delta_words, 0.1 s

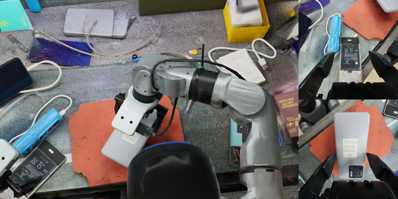R -30 815 322, -19 95 -26, -88 -5 47, 74. L -265 822 232, 46 71 53, 76 0 -65, 81. Camera 882, 0 90 43, 100 0 0

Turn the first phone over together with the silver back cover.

R left 3 up 28 away 1 tipnear 11 cw 5 tipleft 12 close 41 L open 1
